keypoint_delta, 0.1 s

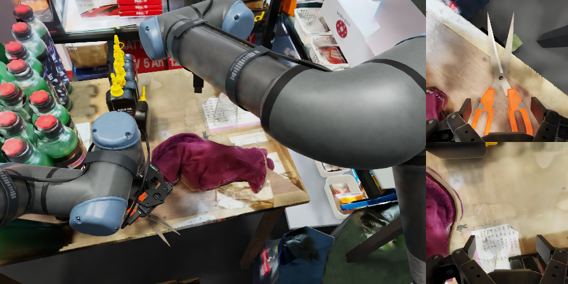R -4 635 663, 0 100 0, -2 0 100, 87. L -138 730 320, 0 100 1, -65 0 -76, 88. Camera 752, 5 81 58, 100 -6 0

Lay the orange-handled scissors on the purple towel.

R542498480500500495499500504 L500500500500500500500500500
